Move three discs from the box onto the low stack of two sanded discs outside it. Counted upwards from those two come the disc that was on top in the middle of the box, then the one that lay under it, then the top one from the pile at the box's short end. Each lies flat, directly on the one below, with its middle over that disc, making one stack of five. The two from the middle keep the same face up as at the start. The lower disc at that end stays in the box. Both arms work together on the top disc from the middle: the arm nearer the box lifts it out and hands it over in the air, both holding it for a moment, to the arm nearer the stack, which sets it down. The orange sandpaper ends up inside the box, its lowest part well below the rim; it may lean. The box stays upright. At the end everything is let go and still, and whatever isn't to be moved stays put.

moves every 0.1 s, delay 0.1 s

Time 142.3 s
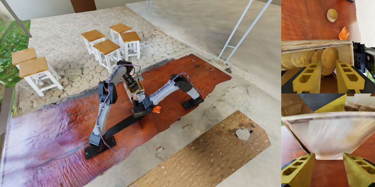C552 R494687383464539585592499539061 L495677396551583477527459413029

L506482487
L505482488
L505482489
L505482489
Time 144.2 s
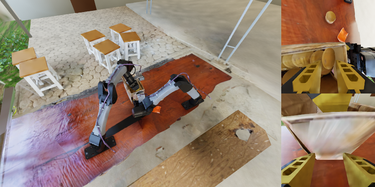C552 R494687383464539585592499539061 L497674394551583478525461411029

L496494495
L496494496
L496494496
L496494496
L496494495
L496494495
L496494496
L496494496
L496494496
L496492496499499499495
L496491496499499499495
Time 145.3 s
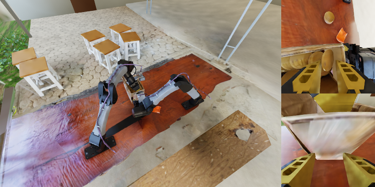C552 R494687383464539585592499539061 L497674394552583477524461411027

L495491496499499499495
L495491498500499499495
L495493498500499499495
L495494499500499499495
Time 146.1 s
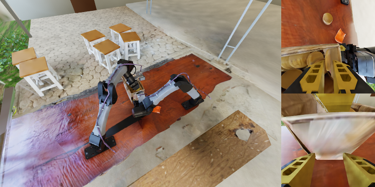C552 R494687383464539585592499539061 L497672393552582477524460411014

L494496500500499500495
L494496500500499500495
L495496500500499500495
L496498500500499500495
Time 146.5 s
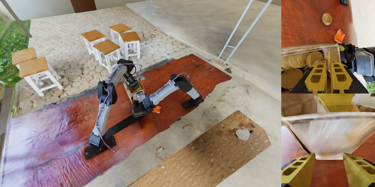C552 R494687383464539585592499539061 L497672393553582477524460411005

L497501500
L497502500
L497501501
L497501501500499501508
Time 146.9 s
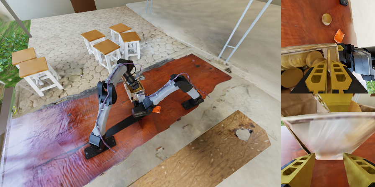C552 R494687383464539585592499539061 L497671392553582477524460412004

L497501501
L497501501
L497501502
L497501502
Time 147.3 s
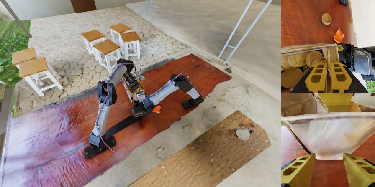C552 R494687383464539585592499539061 L497671392553582477524460412005

L498501502
L498501502
L497501502
L497501502
L497501502
L497501502
L497501502
L497501502
L498501502
L498501502
L497501502
L497501502
L497501502
L497501502
L497501502
L497501502
L497501502
L498501502
L498501502
L498501502
L498501502
L498501502
R506498491499498499500 L495487506504498499500
R513495481497495498500 L492473510509497497500
R514495480497495498500 L491470511510497497500
R524483482494495500506 L492460510513497496500
R532474485491496501506 L495457509514498495500
R538471496489499502500 L500466509513496497500
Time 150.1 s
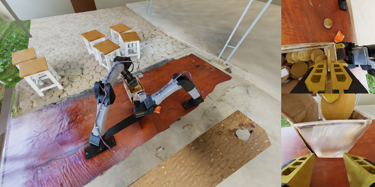C552 R498682381461541582591503542066 L495661394556582486525467409005

R538470504488502503500 L503474513513493499500
R538476510487504502500 L506483517514490501500
R532490509490503498500 L507493521513491502500
R535494509490504498500 L511497530516489501500
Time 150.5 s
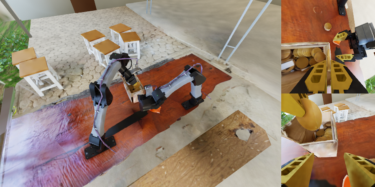C552 R505670382458545579591516539066 L493654391556582491530470410005

R539495511489504498500 L515498535518487499500
R545491512487505499500 L516497538519484499500
R547487514484506502500 L518489542522481496500
R546487515482507503500 L519484545525479494500
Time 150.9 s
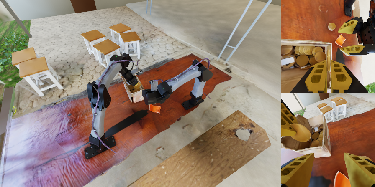C552 R514664386460552575591525532066 L494656392553585500541474413005

R538497511486506500500 L517484542523482494500
R531503509485506500500 L518480543524481492500
R528507508483506501500 L518477544525479490500
R522505510480507504500 L517476540525476487500
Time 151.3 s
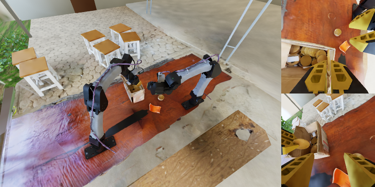C552 R523657391460559570590538520066 L496655395552584516555481419005

R516499510478507507500 L518469539526475485500
R508495507477506510500 L517463539527475482500
R503494504476505512500 L517459539528475480500
R499489502476503515500 L515458535527476477500
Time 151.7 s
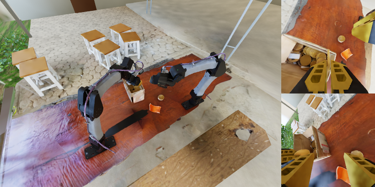C552 R528653398460567562587549503066 L498654396552578535570484430005

R496483501476503517500 L513455532526476476500
R494478500477502520500 L512452531526477474500
R492475499478501521500 L512449530526477473500
R493472498478500522500 L515449533526478471500
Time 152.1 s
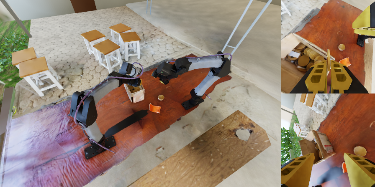C552 R530648403455572553579560486066 L498652396554567551580479443005

R493469498479500523500 L517449536525479470500
R494466498480499525500 L522458544524480470500
R494463497481498526500 L526466550522480470500
R495459496482497527500 L530465553522481468500
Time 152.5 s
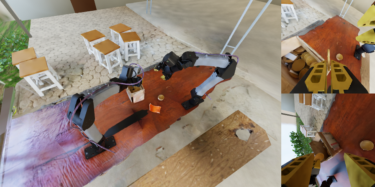C552 R533640407444570544565570470066 L502648400555552566584468455005

R496457495483496527500 L532469554521482467500
R488470497485494524500 L529466548520484467500
R481483499486493521500 L526458543522485466500
R472497497489493515500 L519453535521488470500
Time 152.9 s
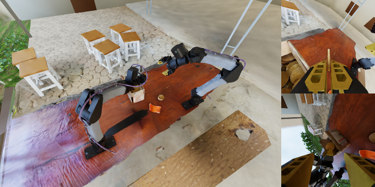C552 R536631411432562538547577458066 L509650409554537576581454465005

R470509494492492509500 L514453529520490475500
R470513492494492505500 L509455524519492480500
R472514494496493504500 L509458521518493482500
R475512495496494503500 L509462519517494485500
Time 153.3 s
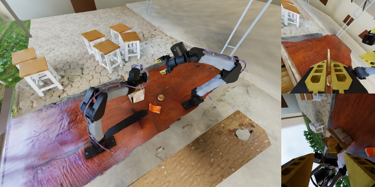C552 R532632412428560534543578455066 L512647414553526580576444467005

R479510495497495504500 L509465517516494486500
R482507494497495504500 L508466516516495488500
R484505493497495504500 L507466516516495488500
R487502494498495504500 L506470515515496490500
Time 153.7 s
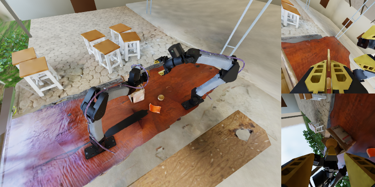C552 R529634413428560533544577454066 L513646414553523581575442468005

R489500494499496504500 L506474513514497492500
R490498494500496504500 L505477512513497493500
R491496494501496504500 L505480511512498494500
R491496494501495504500 L506480511512498494500
R491496494501495504500 L506480511512498494500
R491496494501495504500 L506480511512498494500
R490496494501495504500 L506480511512498494500
R490496494501495504500 L506480511512498494500
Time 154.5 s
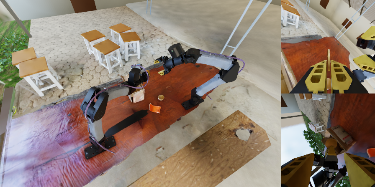C552 R529633413427560533544578454066 L513646414553523581575442467005

R491497494500496504500 L505478511512498493500
R492497493500496504500 L504474509513498493500
R492498494500496503500 L503468507513498493500
R492498494500496503500 L503465506513498493500
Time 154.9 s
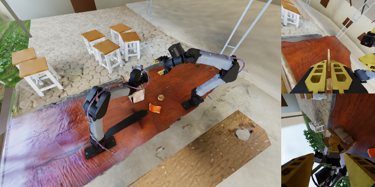C552 R529633413427560533543578455066 L514649416553523582575442468005

R493498494500496503500 L502467506512498493500
R492498494500496503500 L502467506512498493500
R492498494500496503500 L502467506512498493500
R492498494500496503500 L502468506512499493500
R492498494500496503500 L502468506512499493500
R493498494500496503500 L502467506512499493500
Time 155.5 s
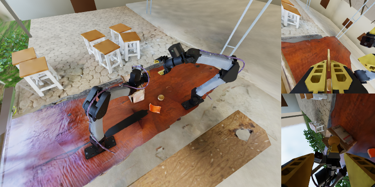C552 R529633413427559533543578455066 L514649416553523582575442468005

R493499495500496503500 L502468506512499493500
R495501495500497502500 L502468506512499493500
R496502495 L502468506512499493500
R497502495 L502468506512499493500
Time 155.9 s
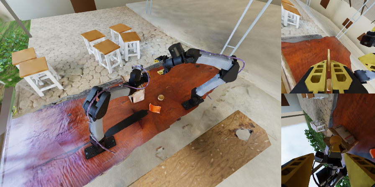C552 R528632413425558533542580456066 L514649416553523582575442468005

R497502495 L502468506512499493500
R497502495 L502470506511499493500
R497502495 L501474505510499494500
R497502495 L501481503508499495500
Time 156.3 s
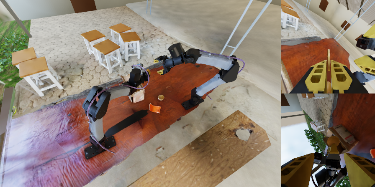C552 R528632413425557533542580456066 L514645416553518583574442465005

R497502495 L500486503506499497500
R498502495 L500488502505499497500
R498501495 L500490502504499497500
R498501495 L501489502504499497500
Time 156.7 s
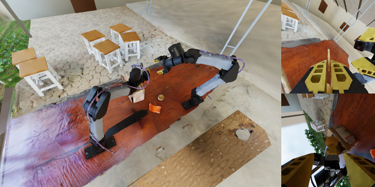C552 R528632413425557533542580456066 L514644417553515583573442464005

R498501495 L501489502504499497500
R498501495 L501489502504499497500
R498501495 L501490501504500497500
R498501495 L501491501504500497500
R498501495 L501491501504500497500
R498501496 L501491501504500497500
R499500497 L501491501504500497500
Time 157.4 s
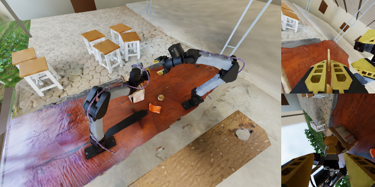C552 R527633413425557532542580456066 L514643417553515584573442464005

L501491501504500497500
L501492501503500498500
L501495500
hold
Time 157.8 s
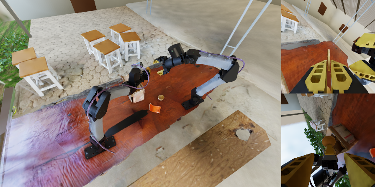C552 R527633412425558532542579457066 L514641417553512584572442463005

hold
hold
R492507503500499499500 L499500501
R484515506501498499500 L498500502
R477522510 L498501502
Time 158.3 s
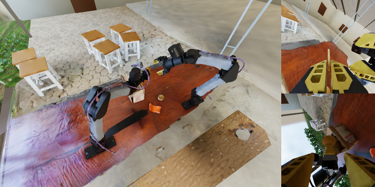C552 R526633412424557531542580457066 L514641417553512584572442463005

R474527513 L498501502
R479521512 L498501502
R482514511 L498501502
R485510512 L498501502
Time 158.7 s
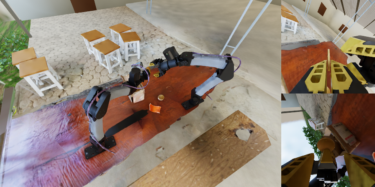C552 R520639413424558529544580459066 L514641417553511584572442463005

R488511512 L498501502
R489514512 L498500501
R491514511499502498500
R491514511499502498500
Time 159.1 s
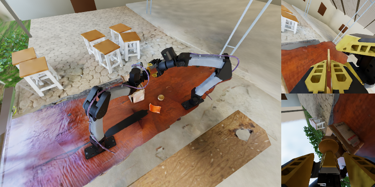C552 R517640414423556529543580459066 L514641417553512584572442463005

R491514511499502498500
R494512511499502498500
R496511510499502498500
R499507509499503498500
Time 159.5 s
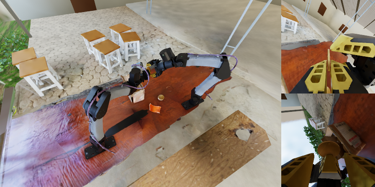C552 R515641415423556529543580459066 L514641417553512584572442463005

R500504508499504499500
R500505508498504498500
R500505507498504498500
R500505507498504499500
R500505507498504499500
R500505507498504498500
R500505507498504498500
R500505507498504498500
R500505508498504498500
R500505508498504498500
R500504507499503498500
R500504507499503499500
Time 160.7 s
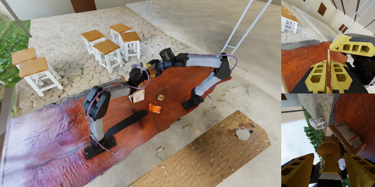C552 R515641415423556529543580459066 L514641417553512584572442463005

R500504507499503499500
R500504507499503499500
R500503507499503499500
R500503507499503499500
R500503506499503499500
R500503505
R500503505
R500503505
R500503505
R500503505
R500502505
R500501505
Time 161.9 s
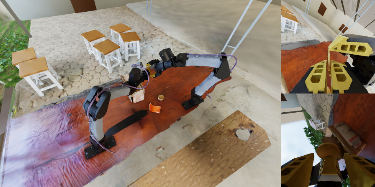C552 R514642416423557529543580457066 L514641417553512584572442463005

R501499504
R501498503
R501498502
R501498502
R500499501 L499500501
R499500500500500500500 L498500502
R499500500500500500495 L498500502
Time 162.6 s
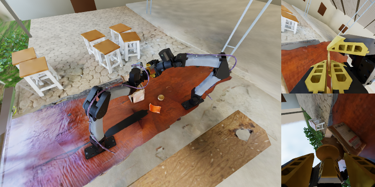C552 R514643416424557530543579456066 L514641418553512584572442463005

R499500500500500500495 L499500502
R500499500500500500495
R500499500500500500495
R500499500500500500495
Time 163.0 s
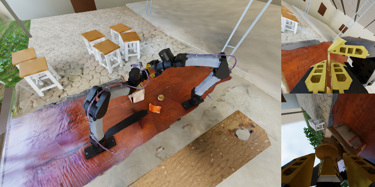C552 R514643416424557530543579456059 L514641418553512584572442463005

R500500499500500500495
R500500499500500500495
R500500499500499499495
R501501499500499499495
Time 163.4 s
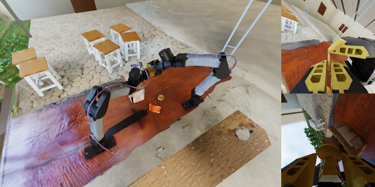C552 R514642417423557530542580456053 L514642418553512584572442463005

R501501498500499499495
R501501498500499499495
R501502498500499499495
R501502498500499499495
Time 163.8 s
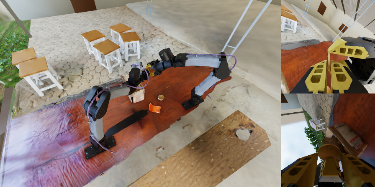C552 R514642417423557530542580456049 L514642418554512584572442462005

R501502498500499499495
R501502498500499499508
R501502498
R501502498
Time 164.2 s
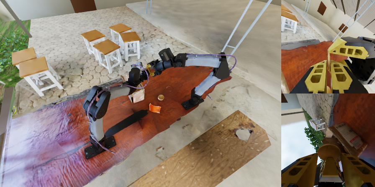C552 R514642417423557530542580456049 L514642418554512584572442462005

R501502498
R501502498
R501502499
R501502499
R501502499
R501502498 L500499500500499499514
R501502498 L500499500500499499512
R501502499 L499501499500499500506
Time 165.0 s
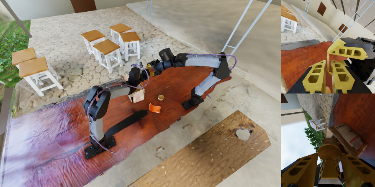C552 R514642417423557531542580456049 L514640418554511584572442462013

R501502499 L498508499
R501502499 L498509499
R501502498 L498509498
R501502499 L499509498
R501502499 L499509498
R501502499 L491506489498500500500
R501502498 L483504480499501500500
R501502498 L478513469495502502514
R501502499 L474518460491503503514
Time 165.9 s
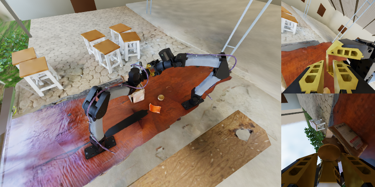C552 R514642417423556531541580456049 L513641416553510584572442462019

R501502499 L476517462490503503508
R509497494 L486524458486504505500
R518492489499499498500 L495534454481504508500
R522488486 L499540454479504510500
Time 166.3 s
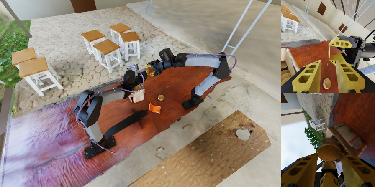C552 R515643417424557530542579456049 L506640408554513583572442463030

R524499481498495494500 L500545449477504511500
R522514478497493490500 L497549447476505512500
R519526477496492487500 L492550449476503512500
R518537476495491484500 L491553451476503513500
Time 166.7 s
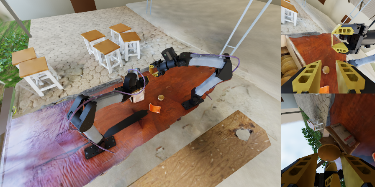C552 R520643413426562528547576456049 L509644396557527577574442466030

R518543476494490482500 L492556452476503513500
R516543478494491483500 L491558454476502513500
R516544478494491482500 L492563456476502514500
R518546477494491481500 L492565458476502515500
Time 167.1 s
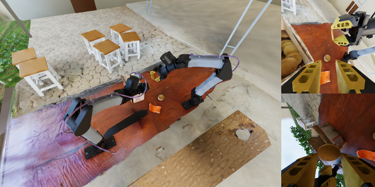C552 R524653408434573520561567457049 L511653386558543569577444470030

R520546477493491481500 L493567459476502516500
R524545476493490480500 L496570460476502517500
R527544475492490479500 L499575461475502518500
R526537476493491482500 L497569466478501517500
